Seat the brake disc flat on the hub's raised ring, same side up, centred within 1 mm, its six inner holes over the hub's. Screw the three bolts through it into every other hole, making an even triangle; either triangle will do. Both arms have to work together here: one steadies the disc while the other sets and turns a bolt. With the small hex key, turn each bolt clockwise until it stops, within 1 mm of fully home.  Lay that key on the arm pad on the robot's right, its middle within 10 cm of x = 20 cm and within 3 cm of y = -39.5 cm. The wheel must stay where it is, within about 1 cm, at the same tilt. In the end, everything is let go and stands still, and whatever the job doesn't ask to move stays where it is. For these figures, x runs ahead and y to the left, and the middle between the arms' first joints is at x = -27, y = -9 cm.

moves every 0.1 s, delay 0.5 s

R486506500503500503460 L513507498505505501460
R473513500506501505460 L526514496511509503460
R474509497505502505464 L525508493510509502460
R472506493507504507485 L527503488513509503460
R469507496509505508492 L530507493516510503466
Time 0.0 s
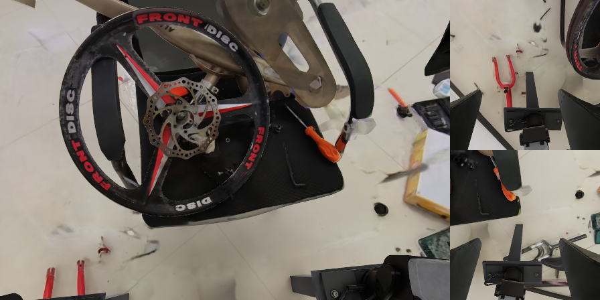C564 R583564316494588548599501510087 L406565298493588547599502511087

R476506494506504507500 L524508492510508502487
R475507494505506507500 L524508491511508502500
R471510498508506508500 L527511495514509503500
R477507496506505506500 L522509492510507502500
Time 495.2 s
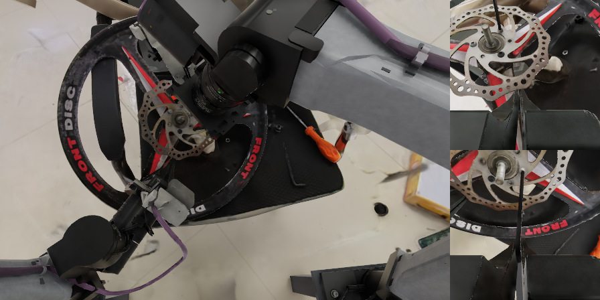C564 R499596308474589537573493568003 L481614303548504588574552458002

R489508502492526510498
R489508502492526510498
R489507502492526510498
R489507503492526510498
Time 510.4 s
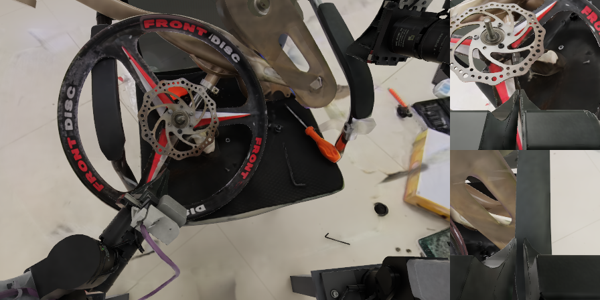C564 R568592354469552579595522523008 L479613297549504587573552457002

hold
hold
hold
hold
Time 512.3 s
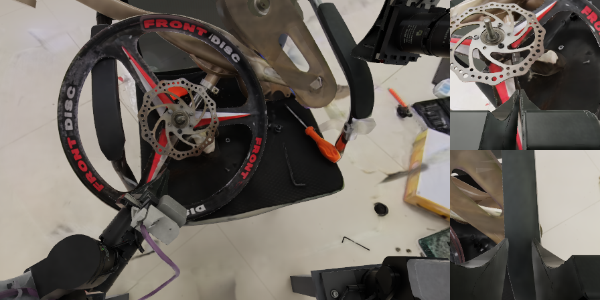C564 R573589351479562576598516514026 L479613297549504587573552457002

R533497487497513499500
R532498487498513500500
R532498487499513501500
R531501484499514502500
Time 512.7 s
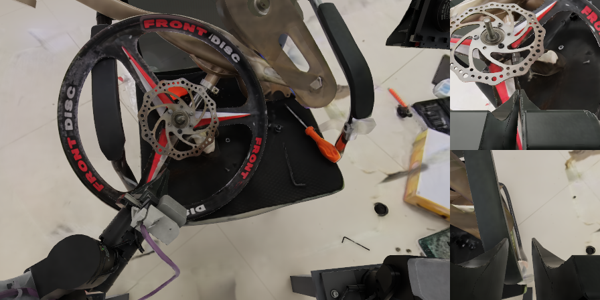C564 R586582348499568573600504498026 L479613297549504587573552457002

R530503482498514503500
R530507480497514503500
R530510479497514504500
R529512479497514504500
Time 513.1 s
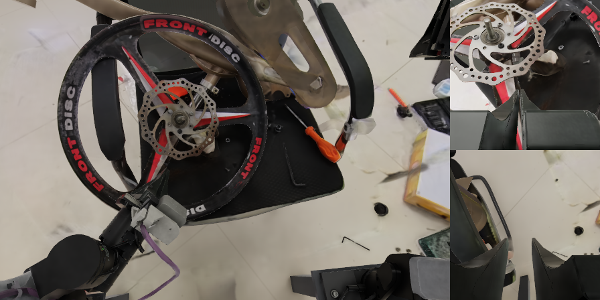C564 R597585344510573568599501484026 L479613297549504587573552457002

R528518477495514505500
R527523476494514505500
R524524478495514505500
R523528478494515506500
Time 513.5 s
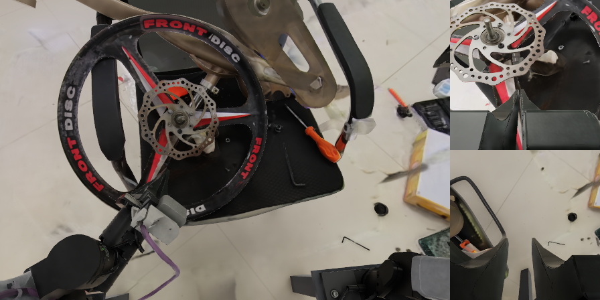C564 R609586338520576562595501469026 L479613297549504587573552457002

R522529477495516506500
R519528478495514505500
R517530478496515505500
R517532479497516505500
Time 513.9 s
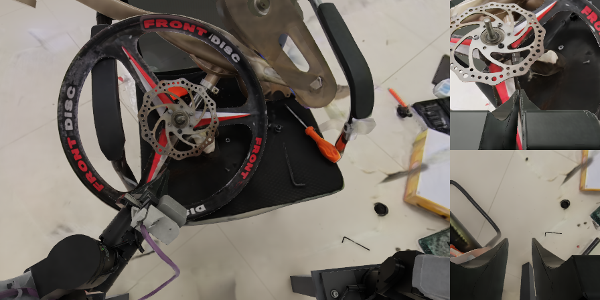C564 R620591332527580554589501455026 L479613297549504587573552457002

R515531481498515505500
R513534480497515506500
R511536479498516506500
R509535480498516506500
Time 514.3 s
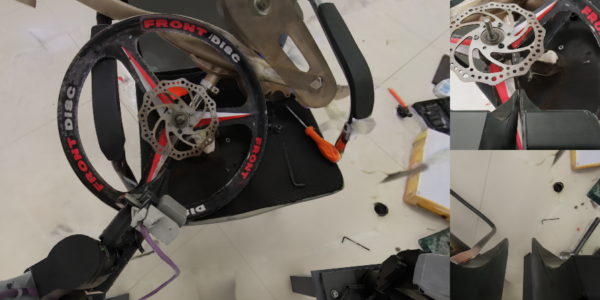C564 R628598325531584544581500442026 L479613297549504587573552457002

R506537479498516506500
R505539480499516506500
R504539479499516506500
R502541478498516506500
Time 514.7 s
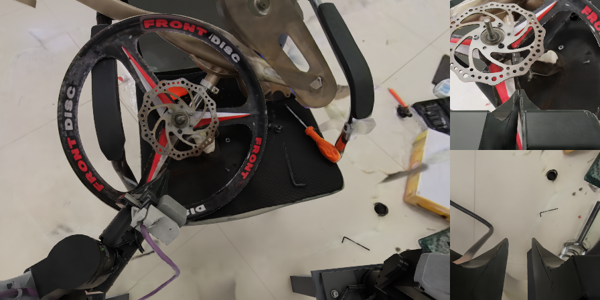C564 R635608319534587536571501430026 L479613297549504587573552457002

R501541479499517506500
R500541479499517506500
R500542478499517506500
R500543478499517506500
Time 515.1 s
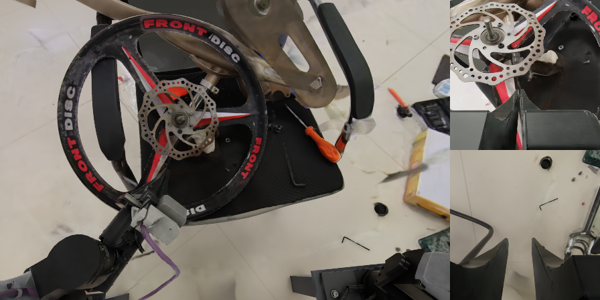C564 R638619313535590527559501420026 L479613297549504587573552457002

R499542478499517506500
R498542478499517506500
R497542479499517506500
R496541480499516506500
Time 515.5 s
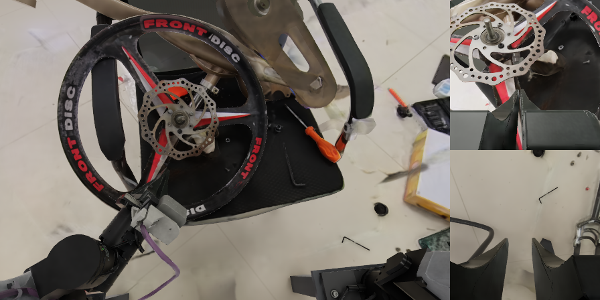C564 R641632307535592520546502411026 L479613297549504587573552457002

R495542480499516505500
R494543480500516505500
R493542480500516505500
R491542480499516505500
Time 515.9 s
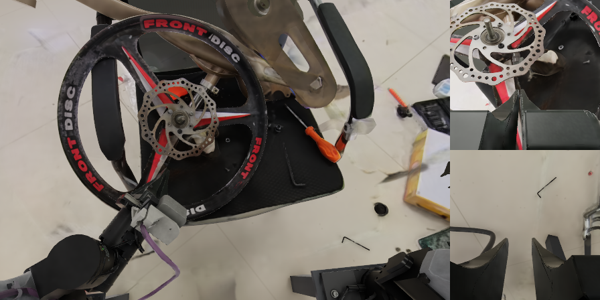C564 R643645302533594512531501405026 L479613297549504587573552457002

R491542482499516504500
R491541483500515503500
R489542483500515503500
R488542483500515504500
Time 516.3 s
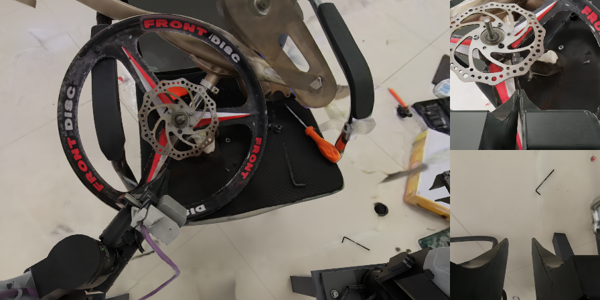C564 R644659296530595506517501401026 L479613297549504587573552457002

R487541484500515504500
R486540485500515503500
R486540486500515502500
R485539486500514502500
